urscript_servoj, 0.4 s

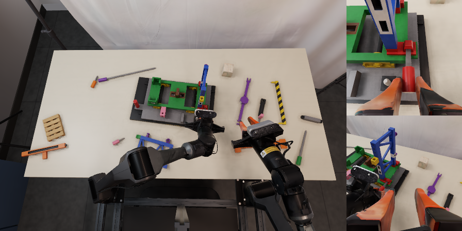R joints 15 35 -35 4 35 -4, 219 -229 290, 83 24 -50, 29 -96 3, 30. L joints -61 128 -88 52 47 -97, 299 -111 79, 68 -8 -73, -12 -99 0, 16. Camera 2 -3 980, 33 3 -94, 2 -100 -3
servoj([0.2689, 0.6089, -0.6131, 0.0692, 0.6191, -0.0704]) # right
rq_move(178) # right
servoj([-1.0611, 2.2376, -1.5329, 0.9134, 0.8130, -1.6973]) # left
rq_move(213) # left

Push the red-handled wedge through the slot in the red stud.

servoj([-1.0402, 2.2548, -1.5621, 0.9084, 0.8053, -1.6703]) # left
rq_move(255) # left
